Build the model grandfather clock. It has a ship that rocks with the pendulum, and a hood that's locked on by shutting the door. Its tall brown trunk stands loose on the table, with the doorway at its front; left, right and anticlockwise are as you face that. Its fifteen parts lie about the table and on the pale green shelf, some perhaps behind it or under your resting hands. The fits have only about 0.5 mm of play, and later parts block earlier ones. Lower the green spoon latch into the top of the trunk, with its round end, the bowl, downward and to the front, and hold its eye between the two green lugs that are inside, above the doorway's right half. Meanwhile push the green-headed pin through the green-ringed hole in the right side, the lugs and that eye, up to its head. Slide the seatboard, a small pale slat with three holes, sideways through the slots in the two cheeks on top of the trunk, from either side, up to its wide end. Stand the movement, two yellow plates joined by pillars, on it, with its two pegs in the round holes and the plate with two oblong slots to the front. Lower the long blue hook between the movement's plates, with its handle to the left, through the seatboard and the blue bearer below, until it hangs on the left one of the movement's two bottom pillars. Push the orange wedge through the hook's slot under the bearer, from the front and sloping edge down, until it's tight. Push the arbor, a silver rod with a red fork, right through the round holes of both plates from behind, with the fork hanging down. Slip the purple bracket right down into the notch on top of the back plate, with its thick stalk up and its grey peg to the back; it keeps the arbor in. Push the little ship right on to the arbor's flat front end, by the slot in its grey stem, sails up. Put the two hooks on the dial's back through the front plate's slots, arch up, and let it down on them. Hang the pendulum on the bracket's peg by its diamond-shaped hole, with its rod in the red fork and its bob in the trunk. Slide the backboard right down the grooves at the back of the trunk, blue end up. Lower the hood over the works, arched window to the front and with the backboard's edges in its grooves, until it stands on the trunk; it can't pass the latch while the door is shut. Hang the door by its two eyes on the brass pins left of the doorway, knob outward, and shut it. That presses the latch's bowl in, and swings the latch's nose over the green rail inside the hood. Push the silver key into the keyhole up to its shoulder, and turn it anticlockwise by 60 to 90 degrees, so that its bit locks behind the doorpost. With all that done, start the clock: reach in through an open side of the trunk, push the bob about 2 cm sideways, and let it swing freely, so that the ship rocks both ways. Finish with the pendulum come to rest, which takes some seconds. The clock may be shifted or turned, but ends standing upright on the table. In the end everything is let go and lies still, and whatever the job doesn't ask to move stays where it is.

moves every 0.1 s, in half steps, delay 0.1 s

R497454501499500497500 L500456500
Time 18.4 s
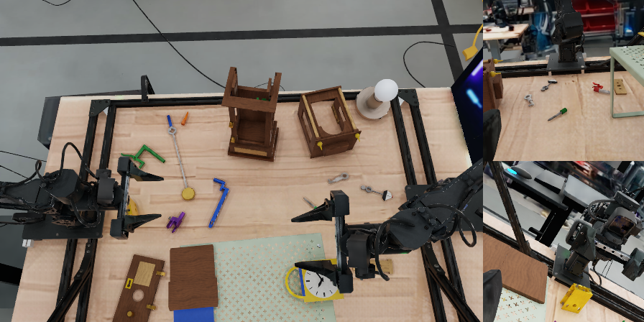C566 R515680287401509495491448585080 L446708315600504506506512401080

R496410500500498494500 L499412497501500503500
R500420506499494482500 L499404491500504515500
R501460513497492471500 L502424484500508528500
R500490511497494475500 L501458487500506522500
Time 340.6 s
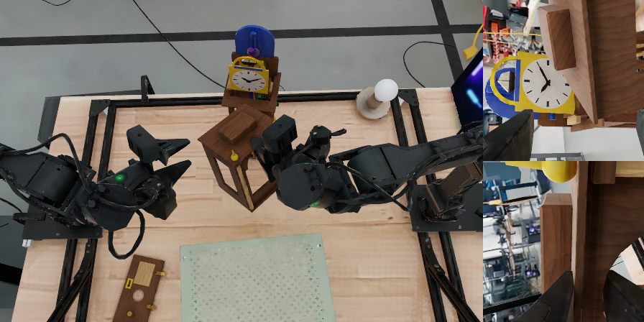C566 R497660329433530568516595474013 L466661325571525566492596472048

R484500507495516517490
R490498504495510511490
R492498503497508507490
R492500503496510509490
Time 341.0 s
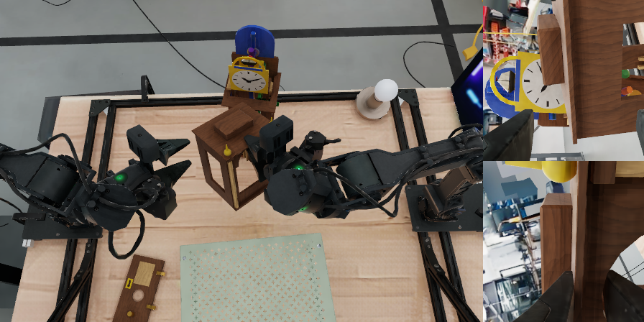C566 R494660330436526572505595470013 L466661325571525566492596472048

R490502503497512512490
R490502504497512512490
R490500504497510512490
R495500502497506507490
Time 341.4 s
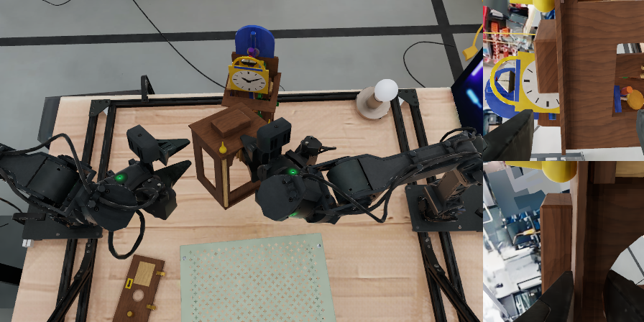C566 R492661330440523577495595468013 L466661325571525566492596472048

hold
hold
hold
hold
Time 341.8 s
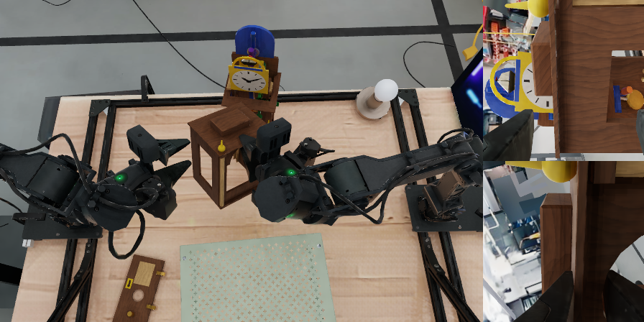C566 R492661330440522577493594467013 L466661325571525566492596472048

hold
L511504511500500500496
L523510518
L518506514
L514506512
L514506512
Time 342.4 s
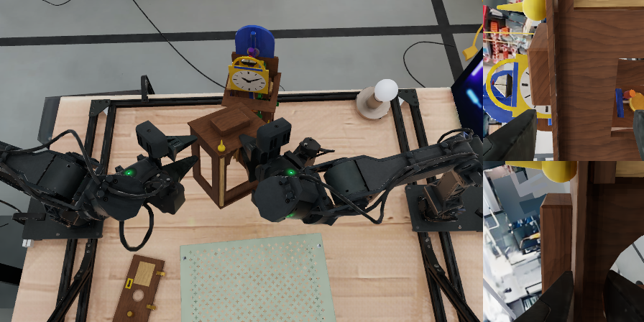C566 R492661330441522577493594467013 L469663328571526566492596471045

L516506513
L513506510
L510504508
L508502507
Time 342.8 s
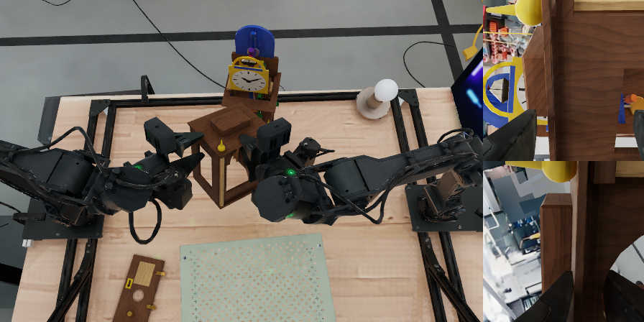C566 R492661330441522577493594467013 L472664331570526566492595471045

L509502506
L509504506
L509504506
L507502505
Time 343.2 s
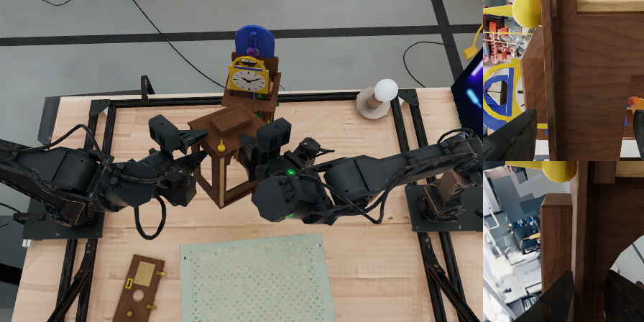C566 R492661330441522577493594467013 L473664332571526566492595471045

L504502502500500500460
L503500499500500500460
L500500500500500500468
L500500500500500500467
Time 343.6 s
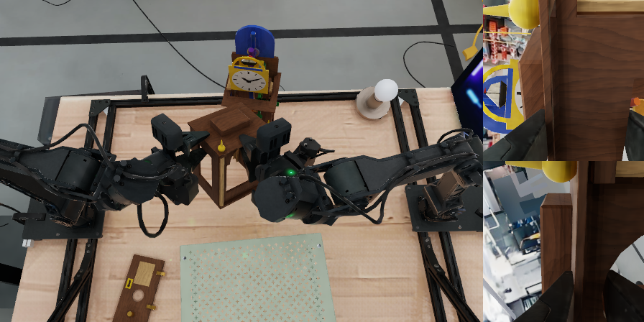C566 R492661330441522577493594467013 L474665332570526566492596471034

L500502500500500500467
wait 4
R499500502500500500514
R500500500500500500511
R500500500500500500509
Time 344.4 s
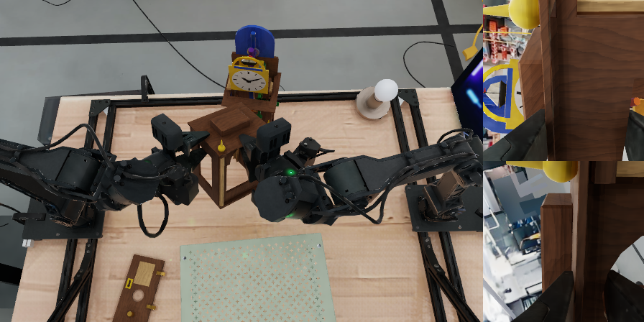C566 R492661331441522577493594467023 L474665332570526566492595471034

hold
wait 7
R511496483
R525490465
R541476463505494493500
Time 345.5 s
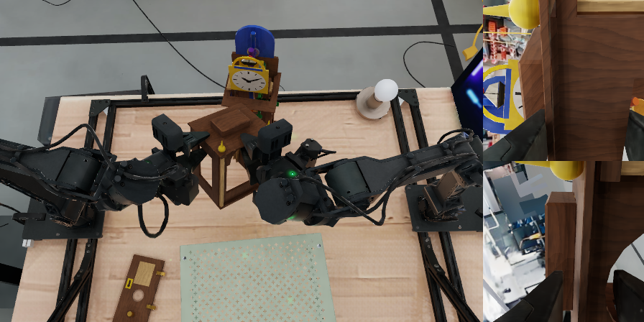C566 R494660327441522577493594468023 L474665332570526566492595471034

R551464471510488487500
R538472481509490489500
R537476500512486486500
R542472515517482479500
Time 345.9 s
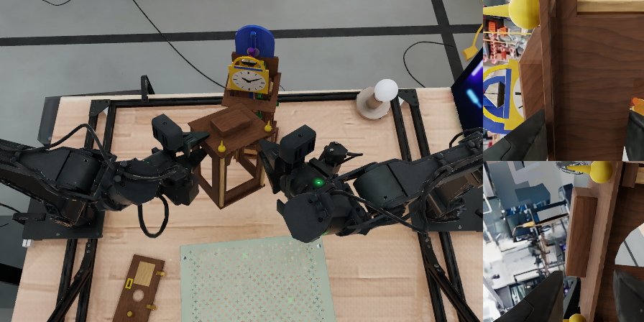C566 R502654323437522574501596472023 L474665332570526566492595471034

R545486538520482471500
R541504553519486469500
R525512540513490479500
R523518539509492482500
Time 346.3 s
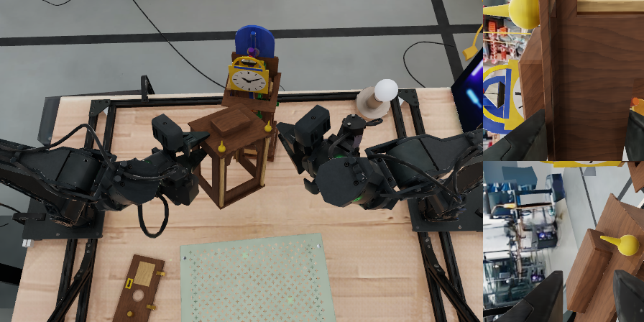C566 R510651332433526570523596487023 L474665332570526566492595471034

R526528547511492479500
R528530552512494477500
R527532552512492477500 L504486510505512498490
R528534554512488477500 L507474520509522495490
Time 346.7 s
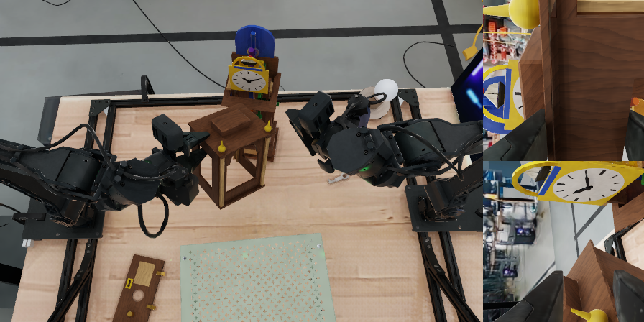C566 R516656342434530569536593493023 L474664333572525565492596472034

R524532548511488479500 L507472520509522495490
R520532547513486479500 L507470520507522494490
R519534553514484476500 L507466526509526493490
R513526542512486481500 L505472519509520495490
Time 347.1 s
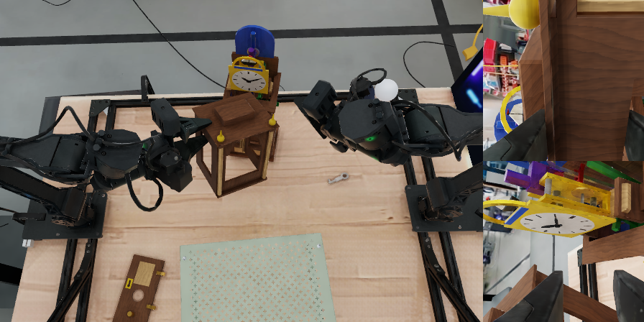C566 R521663353432535565551586506023 L476658338583519553491597479034

R509528542512488481500 L506470517509522493490
R506536550514486476500 L504464521512526492490
R505528541512490481500 L502470516509520493490
R504530538512488481500 L504472512509520493490
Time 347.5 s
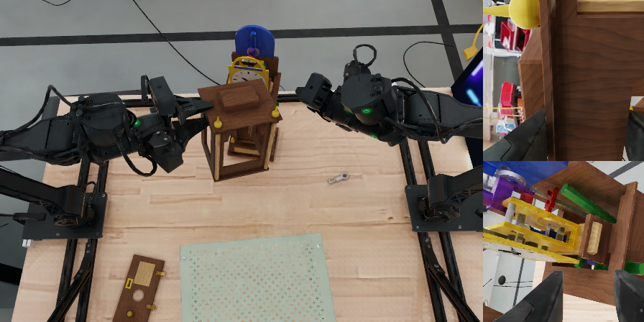C566 R522668362432540561561577518023 L478652343591512541493599487034

R506536550513488477500 L505464519512524492490
R503532540511490479500 L502468516509520493490
R499514513504494491500 L502466516509520493490
R499504502 L504460523512526492490
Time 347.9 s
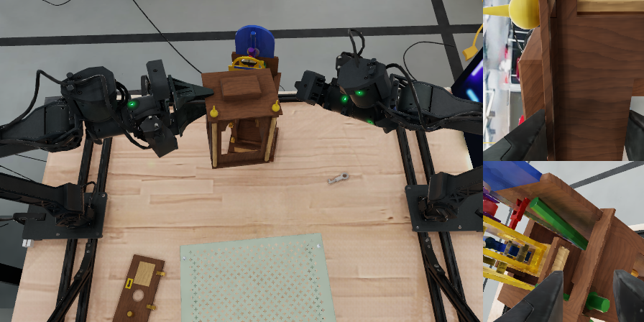C566 R523673369433543560568569525023 L479647347595507529496600492034

L502452527517532490490
L501454524517532490490
L500456526515532489490
L498456525515534491490
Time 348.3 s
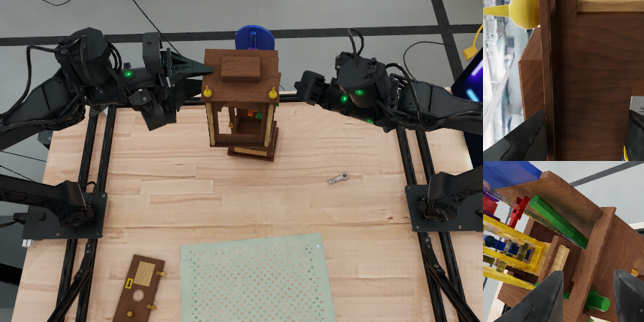C566 R523673369432544559567569526023 L481637353600497508503600502034

L501474535510520496490
L506494543505506498490
L510504549
L508504549
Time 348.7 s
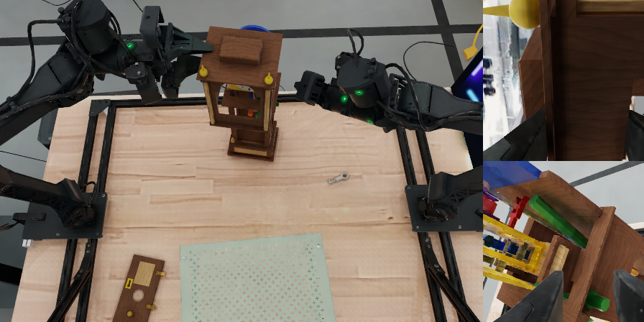C566 R523673369432544559567569526023 L482635362600494499506600506034

L506502548
L508502549
L508500549
L508502544
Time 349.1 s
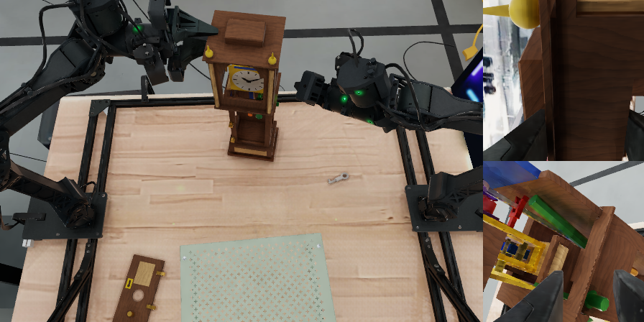C566 R523673369433544559567569526023 L484635371600494499506600506034

L504502528
L502500522
L504498521
L504500523
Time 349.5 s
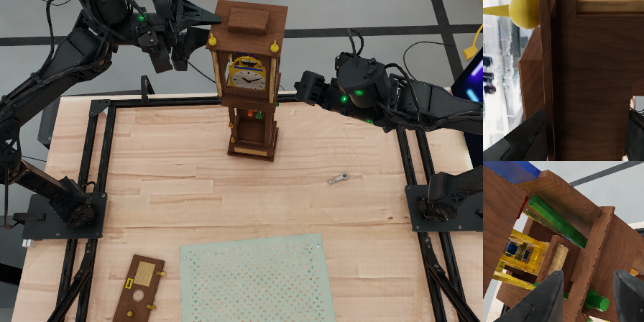C566 R523673369433544559567569526023 L485636377600494499506600506034

L503502519
L501500509
L501500509
L501498509
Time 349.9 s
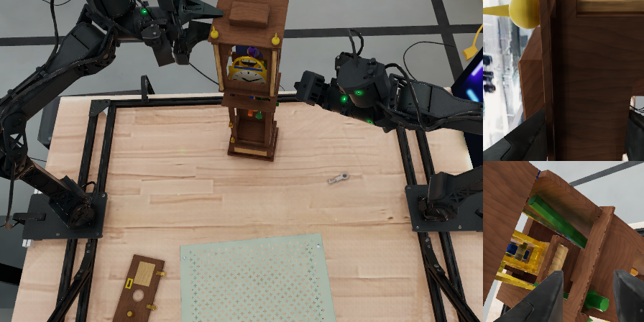C566 R523673369433544559567569526023 L485636380600494499506600506034

L501498509
L501500509
L503502510
L501500507
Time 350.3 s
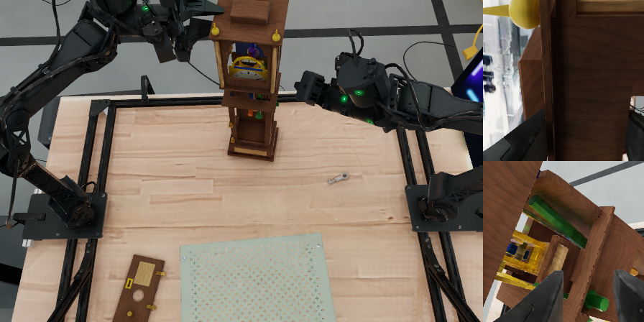C566 R523673369433544559567569526023 L486636382600494499506600506034

L500500504
hold
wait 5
L500502500
L500508500
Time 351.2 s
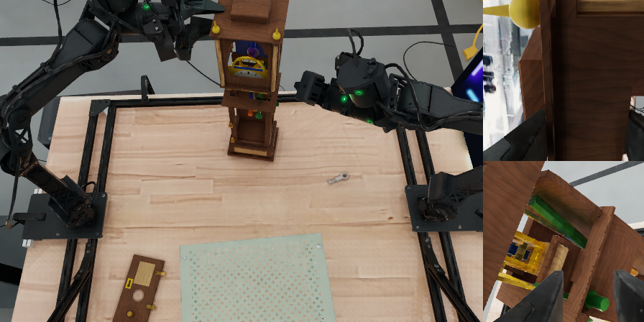C566 R523673369433544559567569526023 L486636383600494499506600506034

L500518500
L500526500
L500530500
L500532500
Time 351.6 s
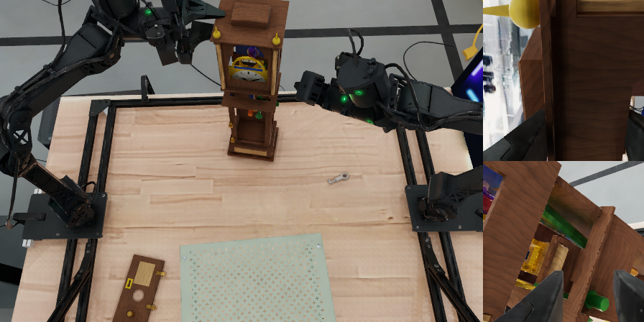C566 R523673369433544559567569526023 L486641383600494499506600506034

L500534500
L500534500
L500532500
L500528500
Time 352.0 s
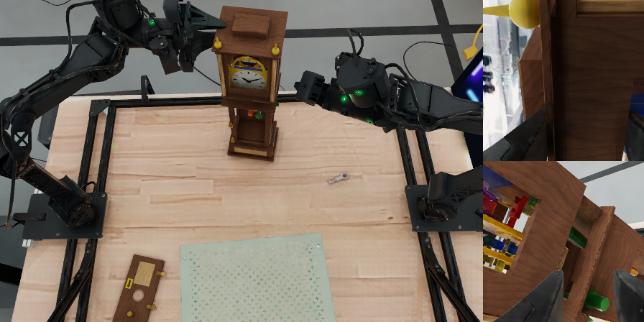C566 R523673369433544559567569526023 L486647383600494499506600506034

L499522502
L502520501
L502518501
L502514501
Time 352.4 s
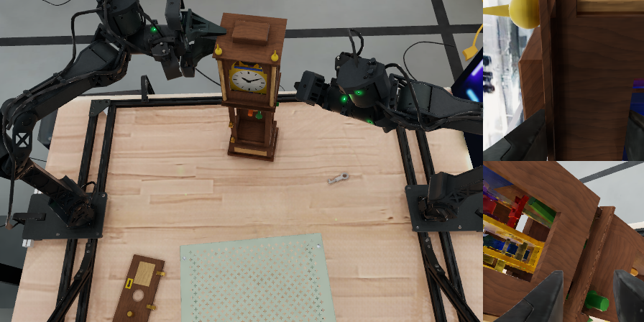C566 R523673369433544559567569526023 L486651383600494499507600506034

L500514500
L500512500
L500512500
L501508498
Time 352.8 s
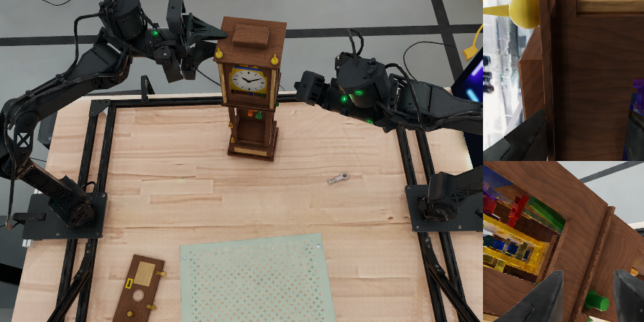C566 R523673369433544559567569526023 L486653383600494499506600506034

L501506498
L500504500
hold
hold
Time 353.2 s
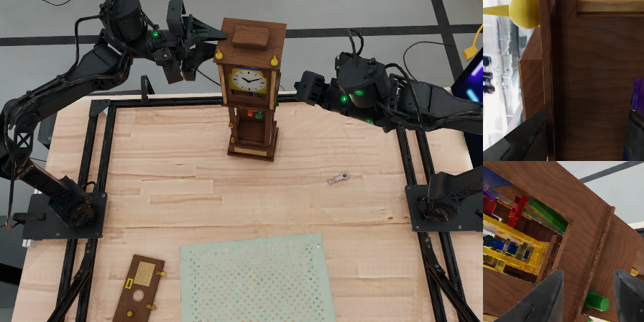C566 R523673369433544559567569526023 L486653383600493498507600506034

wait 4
L499500502500500500517
L502502501500500500517
L502502501500500500515
hold
hold
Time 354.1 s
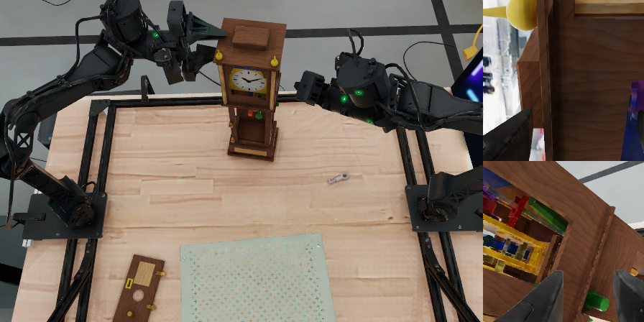C566 R523673369433544559567569526023 L486654382600494498507600506049

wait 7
L477500504
L457500506
R486522486496512505477 L439508497503500503500
R472544469491522507477 L434512486504500506500
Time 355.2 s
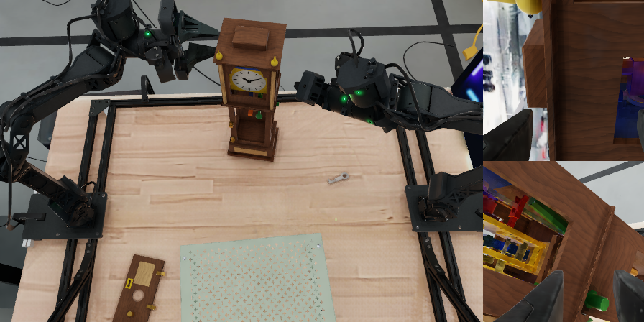C566 R522674368433543561567570524012 L479654383600494499506600506049

R473544470491522507489 L445514486502502505500
R487532473494520504500 L473528470504506510485
R498530473497522503500 L494544450508508516485
R499530470497526503500 L500552442510510519490
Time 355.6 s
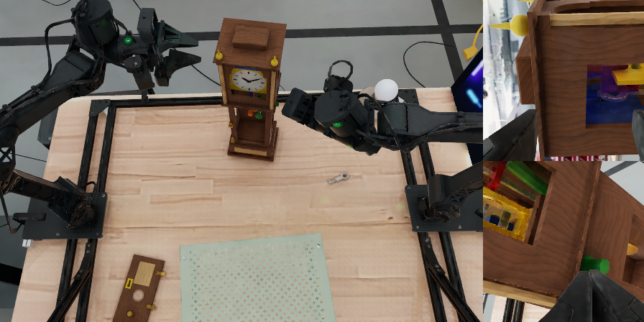C566 R518682361442544568567573510000 L472659377600502495499600510036

R499518482497516501500 L499532465506506513500
R502510484502516501500 L497528464504506512500
R503510477506518502500 L498538452507508516500
R503512471507524503500 L499548439508512518500
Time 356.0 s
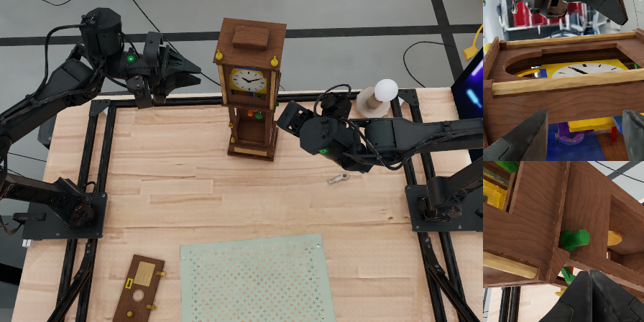C566 R518685356451543576568574503000 L471666368599512490489598514035

R502508484504516502500 L498528462506508511500
R487510488505514504500 L496526462504506510500
R474518485505518509500 L494534450506508513500
R467524480506522511500 L493544437508510518500
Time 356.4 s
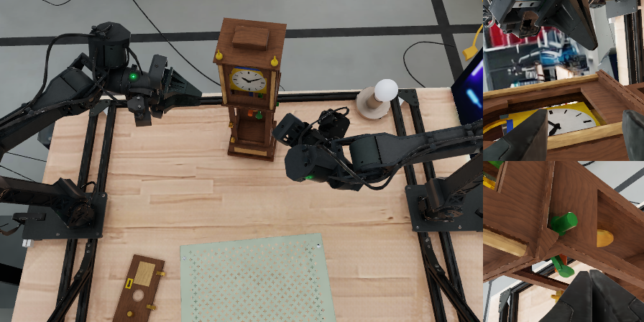C566 R516688352459538583565576498000 L471673359596522484481596519035

R481512488503514508500 L495528464504506512500
R474520494505512509500 L491526464504506512500
R458532496504514512500 L487534452507508516500
R448542494505518515500 L487542436508510518500
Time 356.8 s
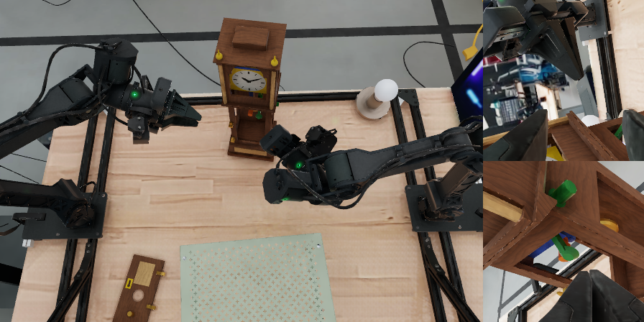C566 R511692350465534587561579494000 L469678351593530481474594522035

R469522496503512510500 L492526462504506510500
R475516503503512510500 L487526462506506513500
R470516510504516512500 L480534453508508518500
R463522511504520517500 L477542439509512521500
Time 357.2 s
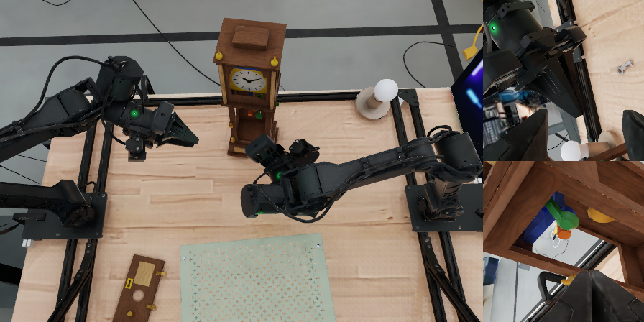C566 R503699350472528592552585490000 L466686340587543477464588530035

R478512506503512510500 L486526466506506513500
R483504515503512510500 L484526465506506513500
R481502525504514512500 L479534455507510516500
R477500530504518517500 L474544442509514521500
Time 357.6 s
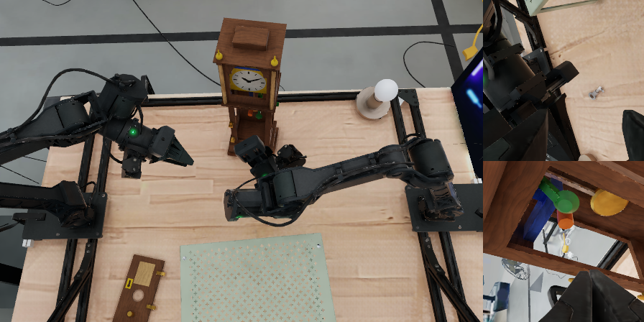C566 R498701353479524595544589487000 L462692331580553474457583536035

R484500517504512512500 L483528467506508513500
R492502520503508508500 L484526465506508513500
R492504531502506505500 L478534454506510517500
R491506539501508507500 L474542442506514522500
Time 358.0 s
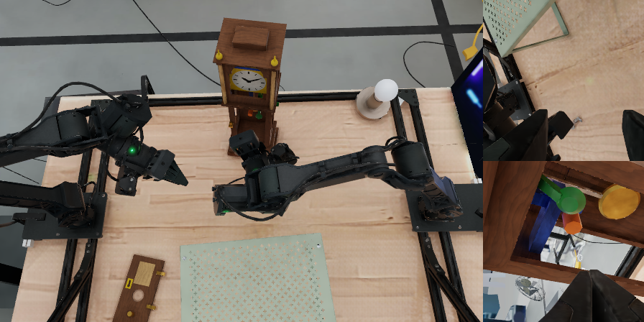C566 R496702357483521596537592486000 L459697324573561471452577542035

R495504535503506503500 L471542445506514522500
R498502525 L471540445507514520500
R502502522 L471542445507512520500
R503500514 L473540444508512518500
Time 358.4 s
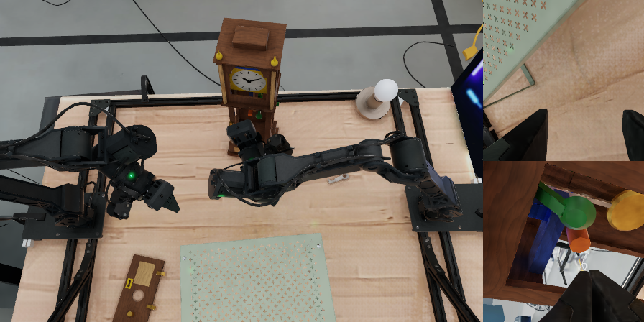C566 R495703363486520597535593486000 L453706312559574467445566551035

R501500507 L471540443510514519500
L469540444509514521500
L481526466506508513500
L479524466506508511500
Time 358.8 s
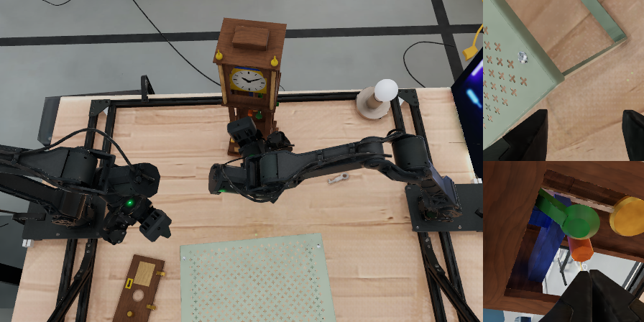C566 R495703364486520597535593486000 L447713302546582467442556559035

L472532456507510514500
L464540445510512517500
L480526468506506511500
L479524468508508512500
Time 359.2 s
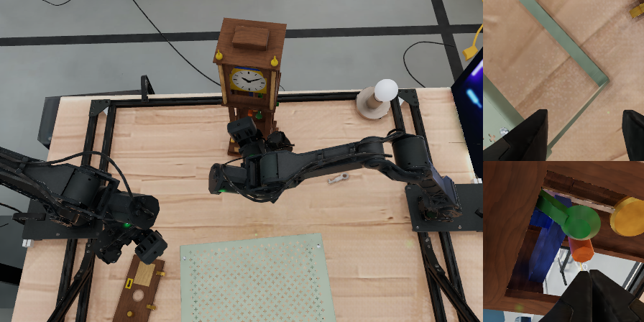C566 R495703364486520597535593486000 L442719294537588469442548566035

L470530458511512515500
L462536446513516516500
L478522469507508509500
L478524469509508510500
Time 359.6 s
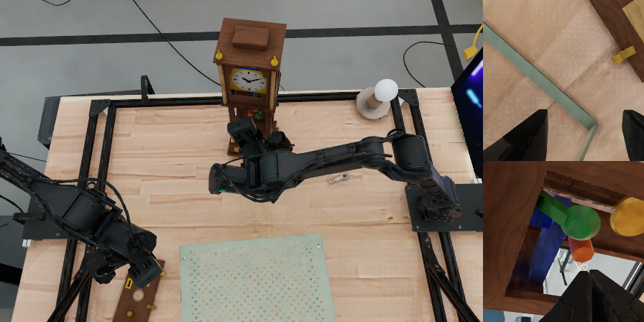C566 R495703364486520597535593486000 L437724286526593473444538574035

L473534459511510515500
L465540447512514518500
L480524470507506509500
L480524468506508511500
